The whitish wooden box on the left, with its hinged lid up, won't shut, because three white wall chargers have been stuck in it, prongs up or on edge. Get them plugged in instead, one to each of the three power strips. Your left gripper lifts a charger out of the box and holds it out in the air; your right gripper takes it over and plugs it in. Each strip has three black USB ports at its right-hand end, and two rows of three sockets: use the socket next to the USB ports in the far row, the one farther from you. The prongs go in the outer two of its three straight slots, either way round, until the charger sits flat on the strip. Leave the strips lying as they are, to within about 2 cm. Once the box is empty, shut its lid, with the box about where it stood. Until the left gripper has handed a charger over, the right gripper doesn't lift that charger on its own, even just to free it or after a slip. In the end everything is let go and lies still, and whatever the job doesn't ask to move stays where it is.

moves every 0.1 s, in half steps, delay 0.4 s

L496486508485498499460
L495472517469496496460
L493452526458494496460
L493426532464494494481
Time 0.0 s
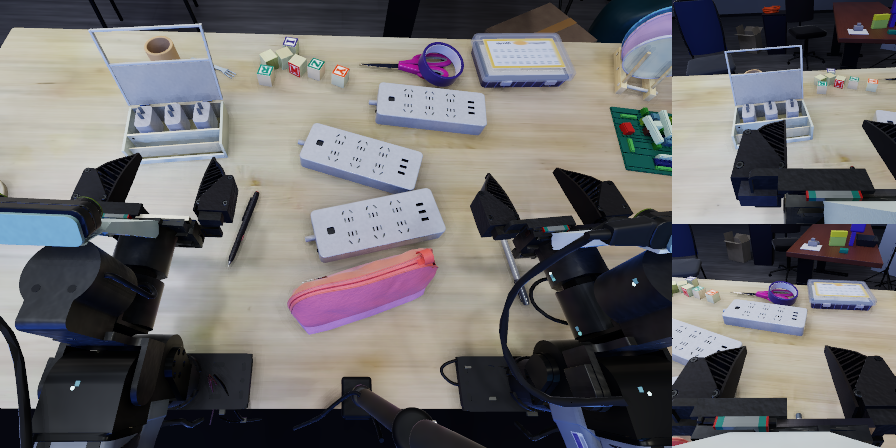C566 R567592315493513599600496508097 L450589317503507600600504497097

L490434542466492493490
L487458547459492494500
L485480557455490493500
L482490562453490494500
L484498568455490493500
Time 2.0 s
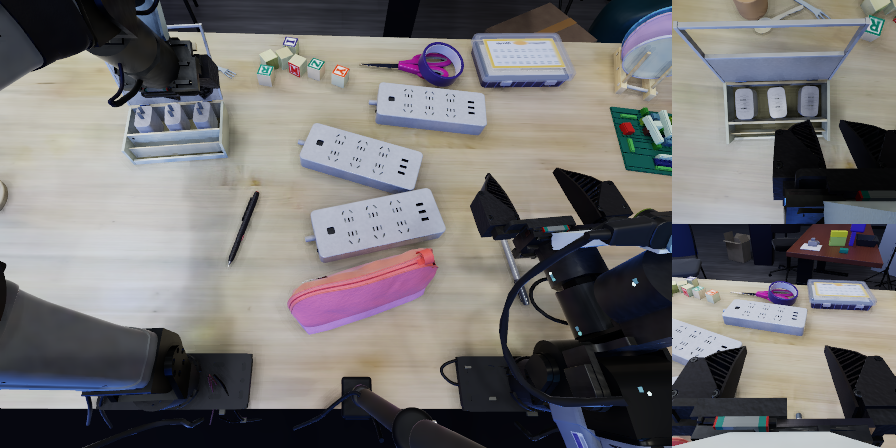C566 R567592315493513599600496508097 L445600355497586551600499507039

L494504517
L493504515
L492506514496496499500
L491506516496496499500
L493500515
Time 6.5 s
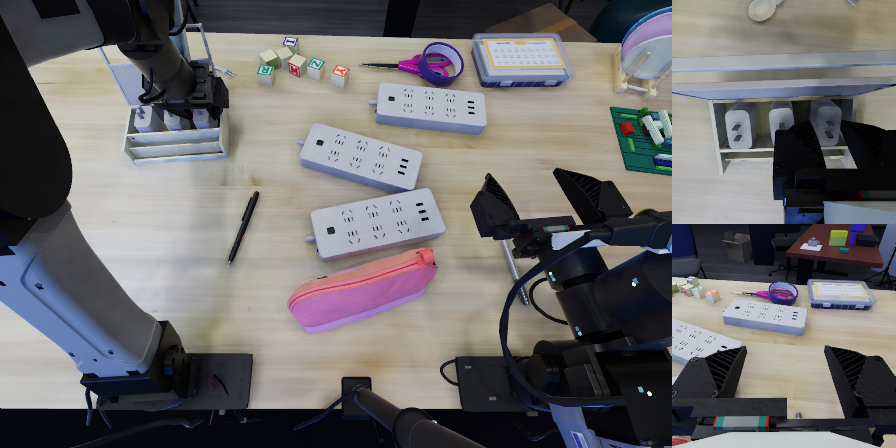C566 R567592315493513599600496508097 L442619361497594534600501506039

R453454505476484532495 L501504496497498499485
R444430504478482540500 L501504496497498499485
R439430503480480544500 L501482496504498501485
R439440501474480546500 L501460496511498500490
R438450499472478544500 L502430493517500500490
R435450498470478545500 L502402493524500502490
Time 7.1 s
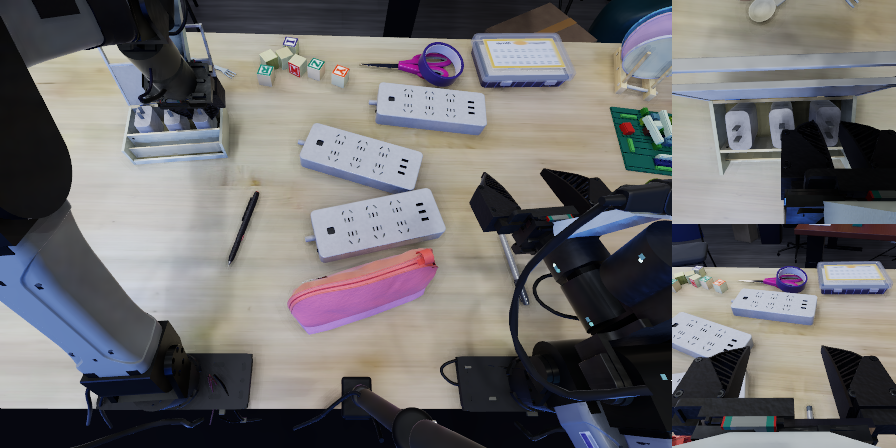C566 R563592316488524596599506511088 L442619361497594534600501506028

R449462495478482534500 L502400499526500501490
R450462493480482533500 L505384502531500497490
R450464493479482531500 L510382498531502493490
R453460494481482530500 L511388496531502491490
R446452498476482534500 L528392490530506476490
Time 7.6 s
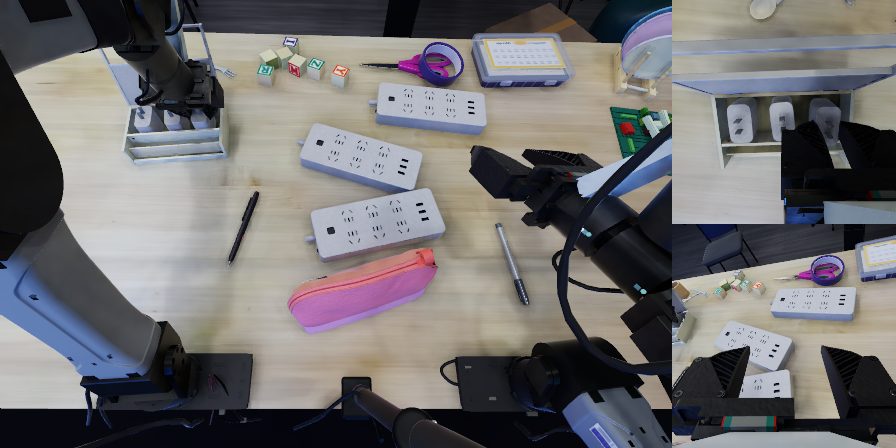C566 R554582318472535589593531518088 L442615360497593537600501506028

R442452500473482537500 L546402485529510464490
R438450506465484538500 L558408479530514453490
R434454507463484539500 L567408480529516447490
R434456507459486539500 L573404484534516443490
R438462506459486539500 L577398489538518441490
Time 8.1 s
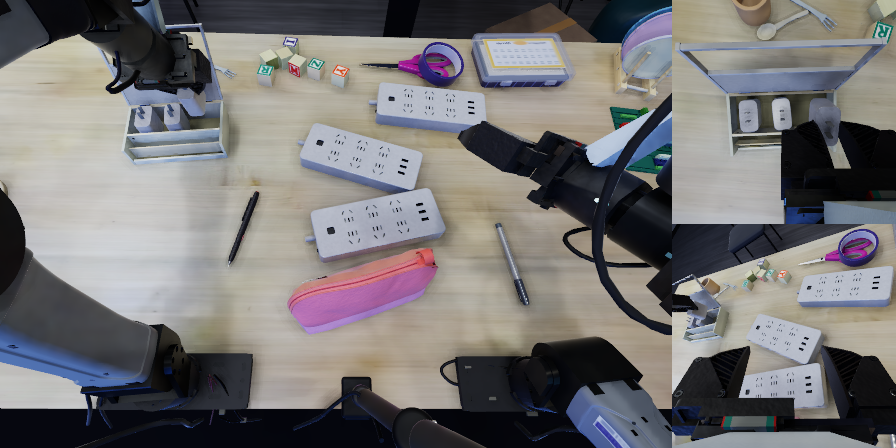C566 R547578318459541581585549519088 L443601359501587549600496506028

R438460506457488539500 L577400489538518441490
R437460504457488539500 L578398491540520441490
R436460504454486538500 L578400491540520441490
R437462504454486538500 L578400486543520442490
R437462504454486538500 L576396487543520442490
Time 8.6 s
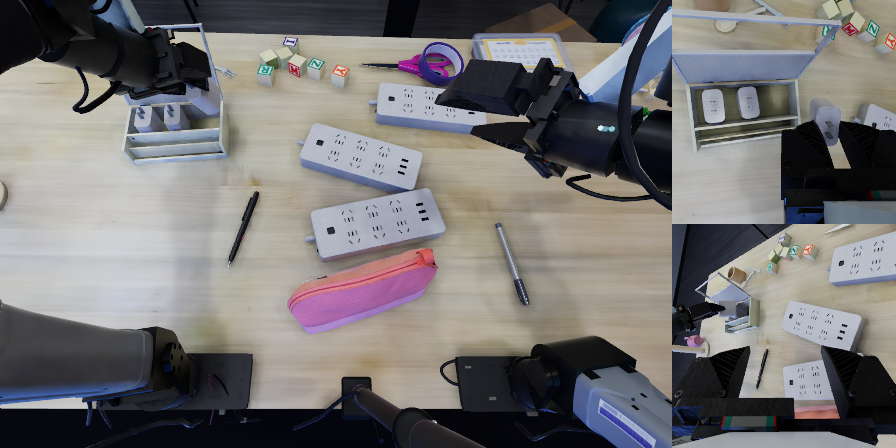C566 R537572323445550567572569508088 L451594353528578556594467500028

R436464500454486536500 L576390485545520441490
R438466499451488535500 L572386487545522441490
R439468501449488536500 L570384483547522442490
R441476502448490532500 L570382481547522442490
R441482502445490531500 L568380477548522444490
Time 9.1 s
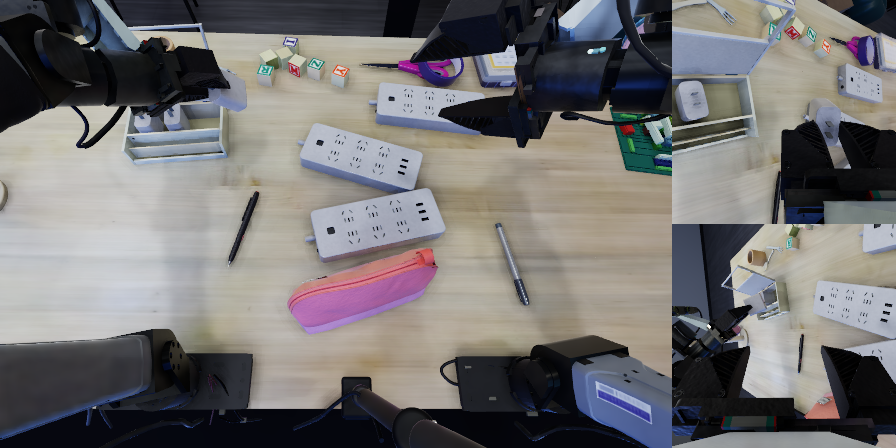C566 R528567328431553550556582491088 L461589349553558562578438491028

R443486502445490529500 L570374475550524445490
R446488503442492528500 L568370471551524447490
R446488503441492526500 L571370466551526447490
R446488503441492526500 L568380465549524448490
R445488501441490526500 L552398466541520461490
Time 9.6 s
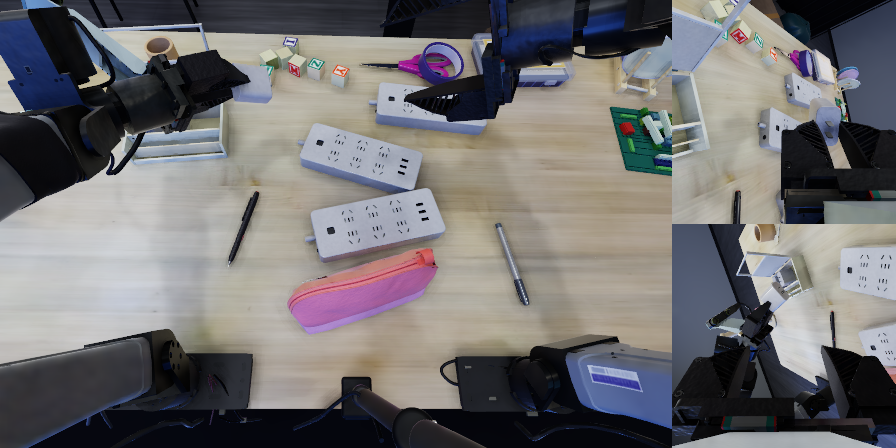C566 R518565333421552533543585469088 L470584346570528566552417480028

R447490500439490526500 L538408469538514476490
R451490499441492524500 L522414473534510488490
R456490495444492522500 L513430478530506493490
R462488490452492520500 L511450483520504497490
R473486484463494516500 L512460485516504498490
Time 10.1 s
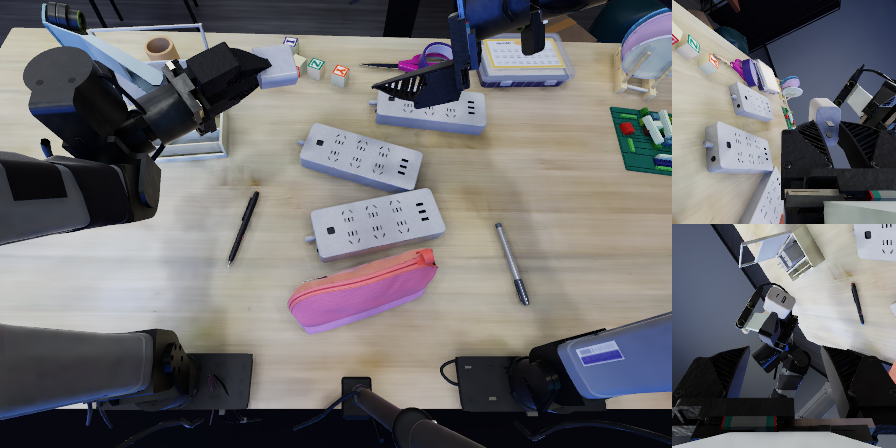C566 R509565339414549516533577445088 L479575344578497562524409465028

R477488485467494514500 L510468488513504500490
R478488487469494514500 L510472488513504500490
R476488492469494514500 L507478491511502500490
R474492493469492514500 L504482492507502502490
R473492491467492514500 L502488495
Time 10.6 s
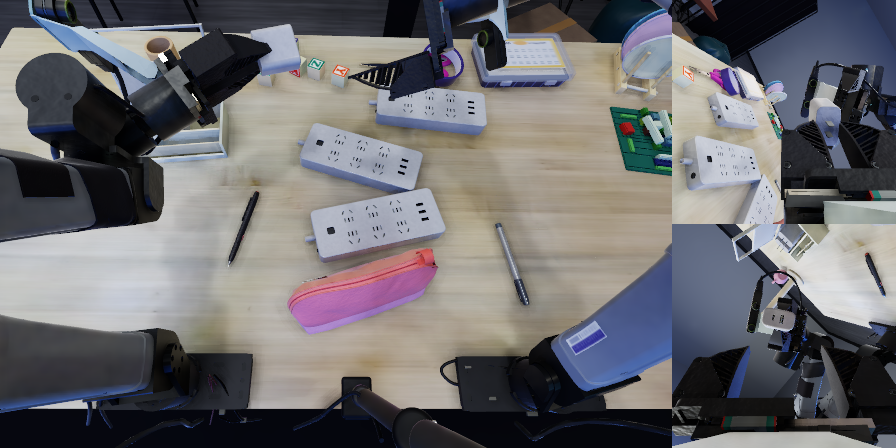C566 R503566342410543505528565429088 L480569342579489560520412457028

R477492489471494513500 L501492497
R484492485476494511500
R489490483482494509500
R490490484484494508500 L499504503
R490490484486494507500 L499502503
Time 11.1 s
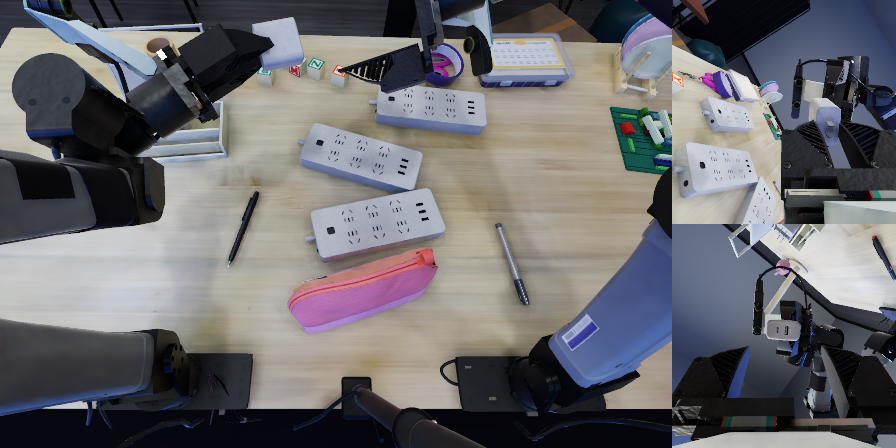C566 R500565344408539499525558422088 L481566341580486558519414453028

R491492486486494507500 L499502503
R493496486489496506500
R496496489491498503500
R497498492
R501500496 L499496503
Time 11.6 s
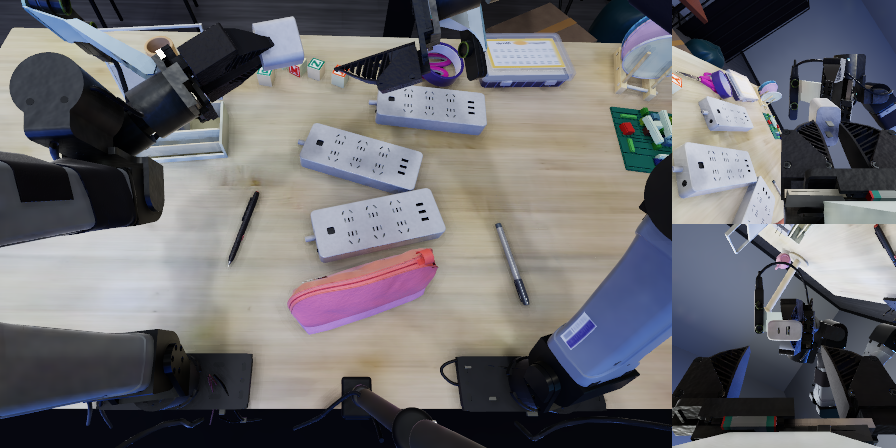C566 R499565344407537497525555420088 L481566341580486558519414453028

L499496503
L498496501
L498496501
L500496500
R480506503504494499500 L501496502
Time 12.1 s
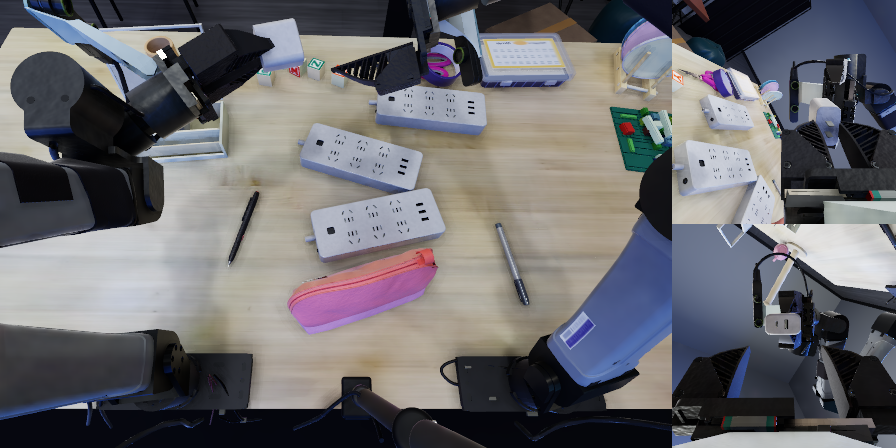C566 R498564342406535494525551418088 L481566341580487558519413454028

R462510506504490499500 L501496502
R462510506504490499500
R463516503504494499500
R471514502
R472512504
R472516506506502500500
R478518510506504500500
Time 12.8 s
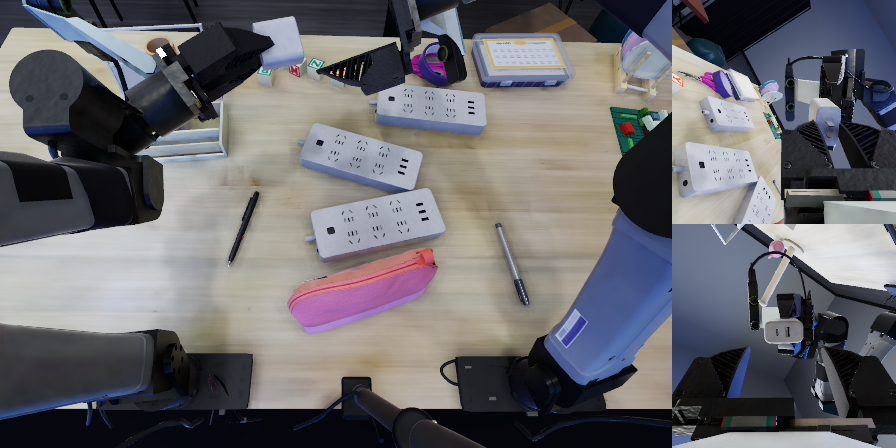C566 R493565342407535489528551419088 L481566341580486558519414453028

R483514513508504499500
R486508514510504498500
R485506512512504498500
R484510510510504498500
R489510510509506497500
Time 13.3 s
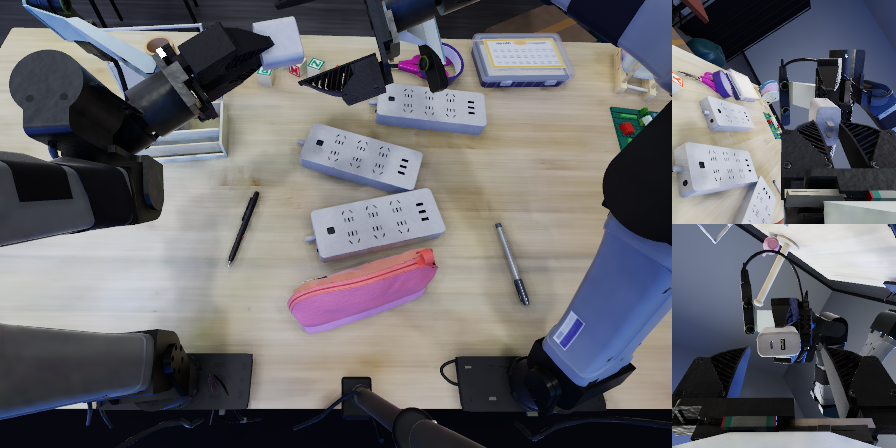C566 R487568340407534487530549418088 L481566341580486558519414453028

R494506513509506497500
R498500513510506498500
R500498513512504498500
R502500512512504498500
R502500510510504498500
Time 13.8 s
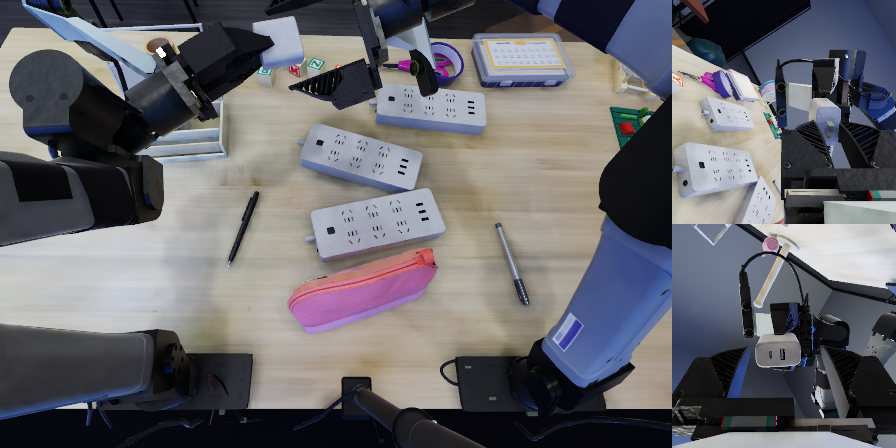C566 R485569340407534486530548418088 L481566341580486558519414453028

R502498510510504498500
R502496506508502499500
R501490502506502500500
R502488499
R501488497
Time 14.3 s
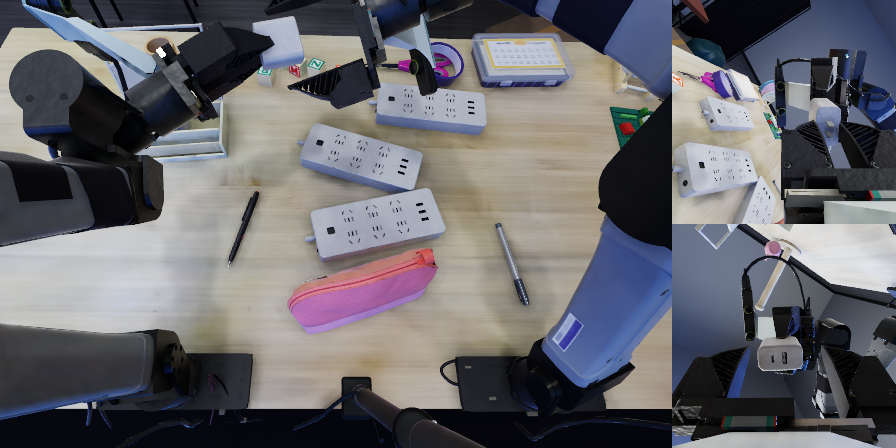C566 R484570341407535488529550418088 L481566341580486558519414453028

R501488496
R501492496
R501496497
hold
hold
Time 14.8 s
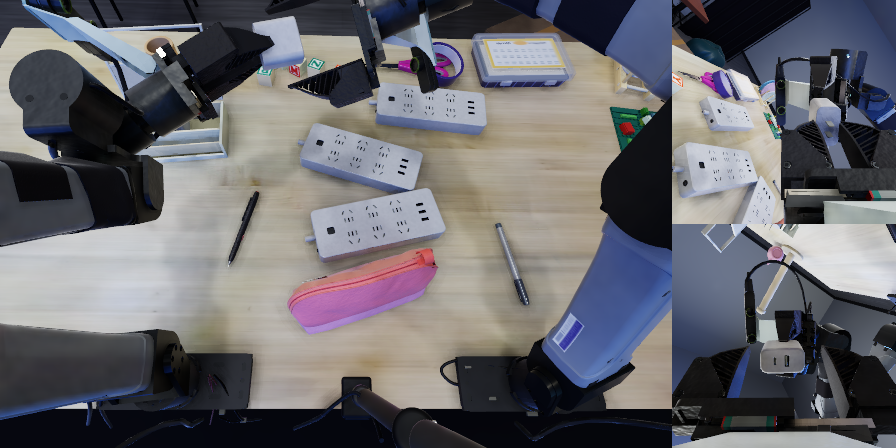C566 R484570342407536490528552419088 L481566341580486558519414453028

hold
R500502500498500501460
R500502500498500501460
R500502500498498501461
R499502498498498501481
R499502498498498501483
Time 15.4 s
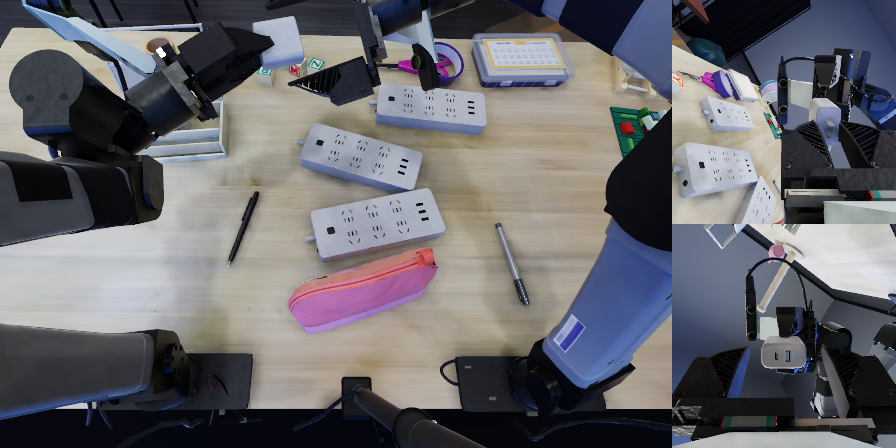C566 R485569342407536491528553420079 L481566341580486558519414453028

R499502498498498501483
R499502498498498501483
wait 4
L498500501502498499524
L498500501502498499524
L498502501499500498518
R498500505 L499506503
